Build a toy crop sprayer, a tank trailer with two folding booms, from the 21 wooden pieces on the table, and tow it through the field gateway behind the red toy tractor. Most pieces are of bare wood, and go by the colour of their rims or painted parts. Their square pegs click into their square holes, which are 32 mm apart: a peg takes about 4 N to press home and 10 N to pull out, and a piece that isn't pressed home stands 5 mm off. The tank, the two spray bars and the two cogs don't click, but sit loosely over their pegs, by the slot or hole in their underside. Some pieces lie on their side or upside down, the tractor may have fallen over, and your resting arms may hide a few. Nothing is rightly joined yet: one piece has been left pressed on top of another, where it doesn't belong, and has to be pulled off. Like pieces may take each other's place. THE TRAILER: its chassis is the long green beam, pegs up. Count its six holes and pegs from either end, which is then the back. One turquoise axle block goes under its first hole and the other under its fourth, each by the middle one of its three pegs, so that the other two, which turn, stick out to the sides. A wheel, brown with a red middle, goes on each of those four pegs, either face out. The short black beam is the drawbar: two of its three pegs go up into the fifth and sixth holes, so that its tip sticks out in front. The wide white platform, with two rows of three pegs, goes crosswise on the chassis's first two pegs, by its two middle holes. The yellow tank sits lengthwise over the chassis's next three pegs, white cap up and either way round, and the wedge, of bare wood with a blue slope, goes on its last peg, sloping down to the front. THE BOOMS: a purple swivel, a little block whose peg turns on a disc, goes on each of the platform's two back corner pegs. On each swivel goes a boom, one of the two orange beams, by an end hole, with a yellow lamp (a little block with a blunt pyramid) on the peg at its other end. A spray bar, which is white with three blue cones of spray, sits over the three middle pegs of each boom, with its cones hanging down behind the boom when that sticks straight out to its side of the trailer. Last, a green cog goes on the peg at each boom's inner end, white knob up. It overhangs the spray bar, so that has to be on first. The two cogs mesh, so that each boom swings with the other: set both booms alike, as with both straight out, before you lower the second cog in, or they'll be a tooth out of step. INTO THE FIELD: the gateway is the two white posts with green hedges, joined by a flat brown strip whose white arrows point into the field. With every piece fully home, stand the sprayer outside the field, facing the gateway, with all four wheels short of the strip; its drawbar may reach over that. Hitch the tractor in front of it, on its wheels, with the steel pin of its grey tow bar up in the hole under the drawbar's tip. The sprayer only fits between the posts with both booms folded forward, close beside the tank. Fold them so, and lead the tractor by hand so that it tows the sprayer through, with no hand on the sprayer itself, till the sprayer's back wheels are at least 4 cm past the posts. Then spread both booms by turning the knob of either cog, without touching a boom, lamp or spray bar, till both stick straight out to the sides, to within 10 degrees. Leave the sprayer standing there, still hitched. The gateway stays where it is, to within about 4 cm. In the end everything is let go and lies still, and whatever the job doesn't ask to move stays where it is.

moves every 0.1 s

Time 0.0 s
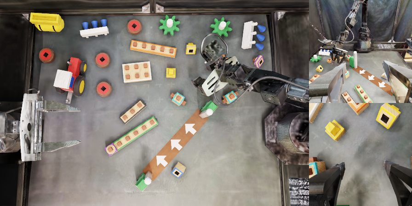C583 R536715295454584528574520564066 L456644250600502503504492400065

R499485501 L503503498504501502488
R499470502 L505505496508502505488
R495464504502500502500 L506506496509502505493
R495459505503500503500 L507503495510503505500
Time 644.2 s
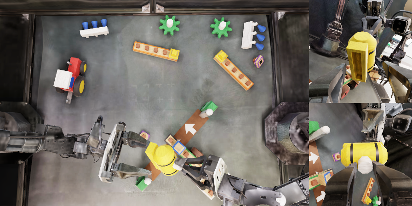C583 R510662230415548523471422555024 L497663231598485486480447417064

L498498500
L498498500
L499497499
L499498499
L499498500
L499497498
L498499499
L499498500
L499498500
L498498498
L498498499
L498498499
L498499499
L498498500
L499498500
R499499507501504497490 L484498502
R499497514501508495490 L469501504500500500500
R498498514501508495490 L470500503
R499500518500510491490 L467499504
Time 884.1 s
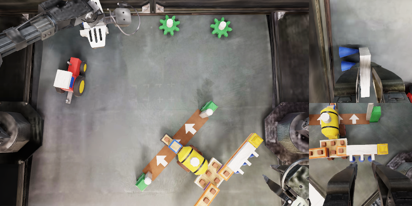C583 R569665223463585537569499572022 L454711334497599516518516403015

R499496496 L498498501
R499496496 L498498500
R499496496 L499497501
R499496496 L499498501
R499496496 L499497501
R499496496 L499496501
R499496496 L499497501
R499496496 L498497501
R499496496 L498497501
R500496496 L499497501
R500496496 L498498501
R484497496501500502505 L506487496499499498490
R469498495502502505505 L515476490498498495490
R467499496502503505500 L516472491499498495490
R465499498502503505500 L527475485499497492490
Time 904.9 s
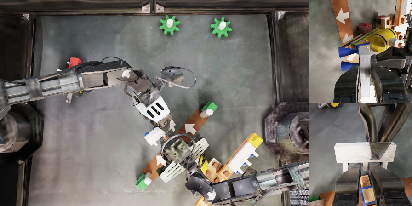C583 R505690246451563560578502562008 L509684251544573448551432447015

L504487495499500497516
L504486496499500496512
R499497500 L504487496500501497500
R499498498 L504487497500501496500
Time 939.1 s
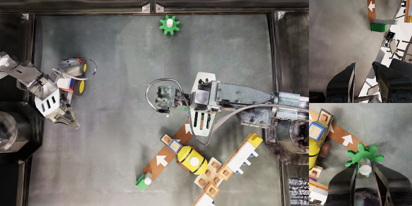C583 R530681264500600500517500599019 L449673255546573450549432446029

R507492456500494501490 L498507497498500503500
R508492457500495501490 L498506497497500503500
R510492456500495501490 L498506497497500503500
R513492458500495501490 L498506497497500502500
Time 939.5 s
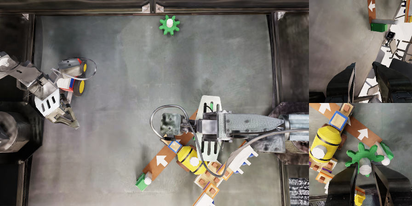C583 R533679250499600501512499599019 L449673255546573450549432446029

R514493459500494501490 L498506497498500502500
R516493460500494501490 L499506498498500503500
R519494460500495500490 L499506497497500502500
R519493462500495501490 L499505497497500502500
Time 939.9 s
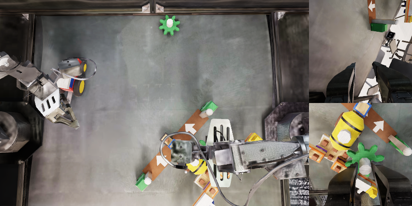C583 R539677235499600501505499600019 L449673255546573450549432446029

R521494464500495500490 L498506497498500503500
R520494468500495501490 L498506497498500503500
R518496474500496501490 L498506497497500503500
R516497478500496501490 L498505497497500502500
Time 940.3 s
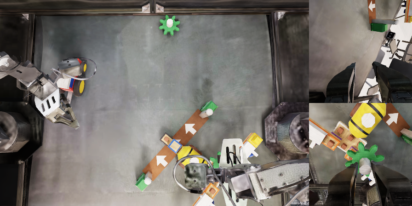C583 R545675225499600501500499600019 L449673255545573450550432446029

R512497483 L499506497498500502500
R509501488 L499505498498500502500
R508504491500498500490 L498506496498500502500
R506505492 L498506497498500502500
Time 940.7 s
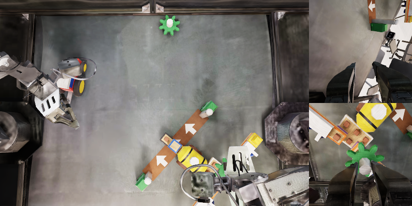C583 R548676221499600501498499600019 L449673255546573450550432446029

R506504492 L498506497497500502500
R505504492 L499506497497500502500
R505504492 L498506497498500503500
R505504492500499500490 L498506497498500503500
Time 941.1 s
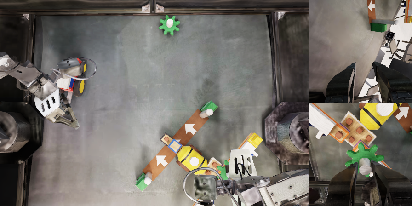C583 R550678220499600501497499600019 L449673255546573450549432446029

R503503494 L498506497497500503500
R502501495 L498506497497500503500
R501500496 L499506496497500502500
R501500497 L500505498498500502500
R501499497 L499505497497500502500
R500500497 L498506498497500503500
R500500498 L498506497498500502500
R500499497 L498506498498500502500
R500500497 L498506497498500503500
R500499497 L498506497498500503500
R500499497 L499506497498500502500
R501500497 L499506498498500502500
R500499498 L499506498497500502500
R501499497 L499506498497500502500
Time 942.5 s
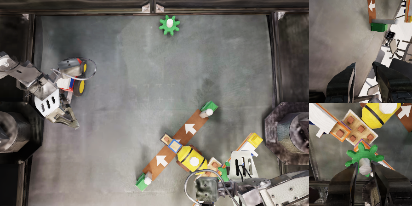C583 R551678219499600501497499600019 L449673255546573450549432446029

R500502497500499502490 L499506497498500502500
R500505497 L498506497498500502500
R500507497 L498506497497500503500
R501508497 L498506496497500503500
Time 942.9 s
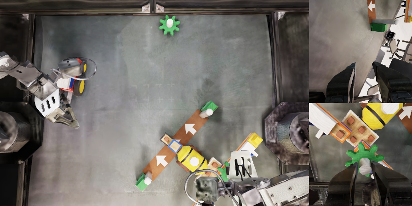C583 R551680219498600501496499600019 L449673255546573450549432446029

R500506497501500500490 L499506497498500502500
R500504497 L499506498498500502500
R501504498 L499506498498500502500
R501503498 L498506497497500503500
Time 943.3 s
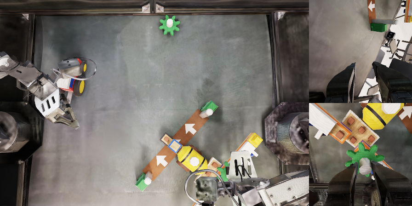C583 R551681219498600501497499600019 L449673255546573450549432446029

R500502498 L499506498497500503500
R500502498 L498506497497500503500
R500501498 L498505497498500502500
R500501498 L499505498498499502500
R500502498 L499505498498500502500
R500502498 L499506497498500502500
L498506497498500503500
R500502498 L498506497498500503500
R500502498 L498506497498500503500
R500502498 L498505497497500502500
R499501499 L499505497497500502500
R498501500 L498505497498500502500
R498503500 L498506497497500502500
R499505499 L498506497497500502500
R499506499 L498506498498500502500
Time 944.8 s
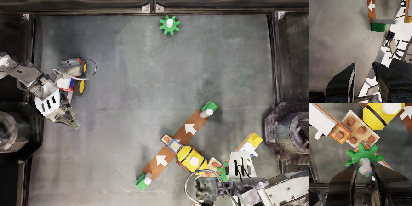C583 R551682219498600501497499600019 L449673255546573450549432446029

R499507500 L499506498498500502500
R499505499 L498506497497500503500
R499503499 L498506497498500503500
R499503500 L499506498
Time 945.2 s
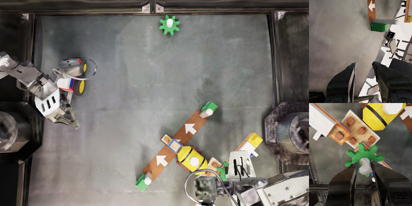C583 R551683219498600501497499600019 L449673255545573450550432446029

R499501499 L498506497497500502500
R500502500 L498505497497500502500
L498505496497500502500
L499506497498500502500
L498506498498500503500
L498506497497500503500
L498505497498500502500
L499506497498500502500
L499506497498500502500
L499505497497500502500
L498505497497500503500
L498505497497500502500
R499500500499500500490 L499506497498500502500
R500501499 L499506498498499502500
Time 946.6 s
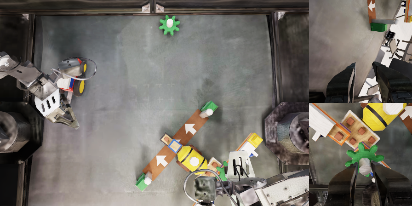C583 R551683219498600502496498600019 L449673255545573449549432446029

R501504500 L499506498498500502500
R501506500 L498506497498500503500
R501507500 L498506496497500503500
R501505500 L498506496497500503500
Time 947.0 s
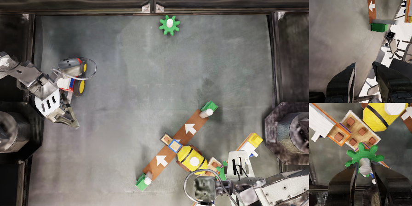C583 R551684219498600501496499600019 L449673255546573450550432446029

R501504500 L498506497497500502500
R501503500 L498506497498500503500
R501503500 L498506497498500503500
R501504500 L499505497497500502500
R500503501 L498506497497500502500
R501503500 L498506497498500502500
R501503500 L499506497498500502500
R502504500 L498506497498500502500
R500503500 L498506497498500502500
R501503501 L499505497497500502500
R501503500 L499505497497500502500
R501503501 L498506496497500503500
R501503501 L498506497498500503500
R501501501 L498506497498500503500
R501499499 L498506497498500503500
R501499499500500500516 L498506497497500502500
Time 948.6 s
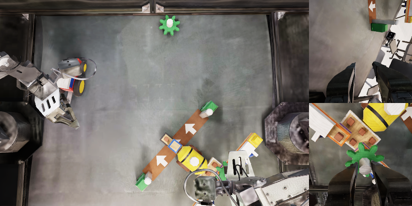C583 R551684219498600501496499600020 L449673255546574450550432446029

R501501500500500500516 L498505498
R500500501500500500513 L499505497498500502500
L499506497498500502500
L498506497498500502500
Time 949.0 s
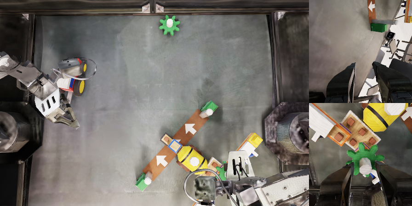C583 R551684219498600501496499600033 L449673255546573450550432446029

L498506497497500503500
L498506496497500503500
R497484502 L498506496497500503500
R492466502499500501500 L499506498498500502500
R480471509498500501508 L498506497498500502500
R469484517497500502508 L498506497498500503500
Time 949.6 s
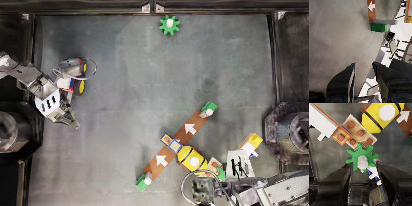C583 R548678219498600501495499600036 L449673255546573450550432446029

R464494522497501501505 L498507497498500503500
R475497514 L498506497498500503500
R475498515498501502500 L498506497497500502500
R472497518497499502500 L498506497497500503500
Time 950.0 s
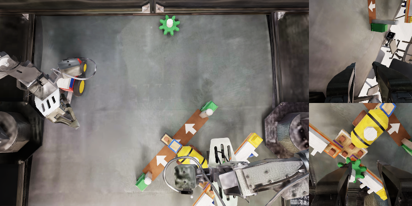C583 R538678226498600498494502600041 L449673255546573450550432446029

R466497526497500503500 L499505497497500502500
R475497519498501503500 L498506497497500502500
R477497519498501503500 L498506497497500503500
R474498521498500503500 L498506497498500502500
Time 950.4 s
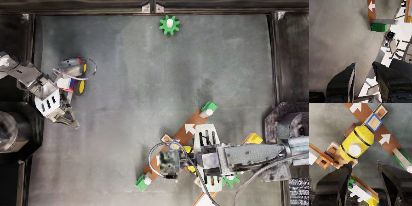C583 R530678233496600496494504600041 L449673255546573450550432446029

R470497529498500503500 L498506497498500503500
R478497523498501503500 L498506497498500503500
R481497522498501503500 L498506497498500502500
R478498525498500504500 L498506496497500502500
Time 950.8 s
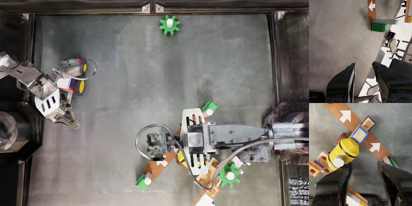C583 R522679242495600494494506600041 L449673255545573450550432446029

R475499532498500504500 L498506496497501502500
R482498524499501503500 L498506497498500502500
R484498525499501503500 L498506497498500502500
R482498527499500504500 L498506497498500502500
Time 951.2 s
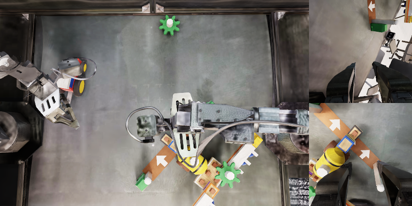C583 R516681252493600493494507600041 L449673255546573450549432446029

R479498536499500505500 L498506497498500503500
R486496526499501504500 L498506497498500503500
R486497526499501504500 L498506497497500502500
R485498529499500505500 L498506497497500503500
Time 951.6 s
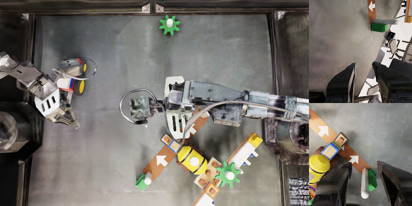C583 R512682261491599492494507600041 L449673255546574450550432446029

R484499537499500505500 L499506497497500502500
R489497529499501504500 L499506497497500502500
R490497528500501504500 L499506497498500502500
R489498529500500504500 L498507497498500503500
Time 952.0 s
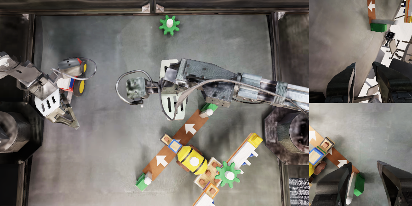C583 R508685273488599492494508600041 L449673255546573450549432446029

R488499537500500505500 L498506497498500503500
R493497529500501504500 L498505496497500503500
R493496530500501505500 L498506497497500502500
R493496533501500505500 L499505497497500502500
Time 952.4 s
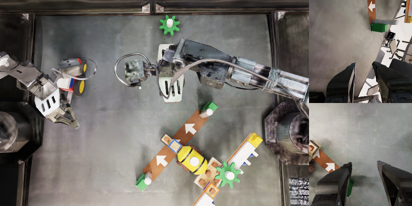C583 R506687284486599492493507600041 L449673255546573450550432446029

R493498538501500505500 L498506497498500502500
R496497529500501504500 L498506497498500502500
R497496529500501504500 L498506496497500502500
R497497532501500504500 L499505497498500502500
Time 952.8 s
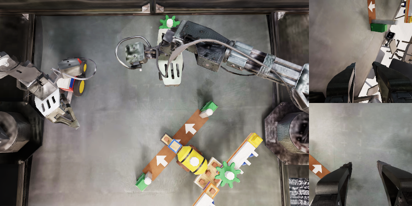C583 R506688294484598492494507600041 L449673255546573450550432446029

R498499539501500505500 L498506497498500502500
R498495530501501505500 L497506497498501503500
R500495530501501505500 L498506497498500503500
R499497532502500504500 L498506497498500503500
